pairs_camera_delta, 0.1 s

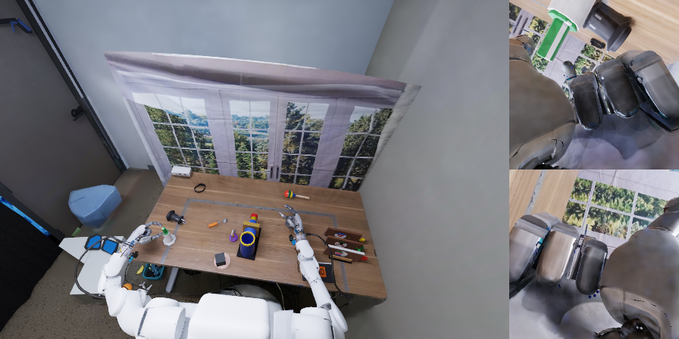R 165 256 1313, -86 -44 24, -38 25 -89, 95, tips -59 -116 225, -58 -230 224, -17 -148 123, 4 -150 118, 19 -160 112. L -532 346 1224, 77 13 62, -40 -66 64, 41, tips -70 135 225, -72 188 225, -34 144 124, -13 145 122, 3 152 113. Camera 1280, 4 -69 -72

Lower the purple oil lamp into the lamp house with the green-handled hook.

L: position x=+9 y=+2 z=+7 rotation rx=-0.3 ry=+0.1 rz=+0.4 grip=-1 index index_x=+0 index_y=+0 index_z=+0
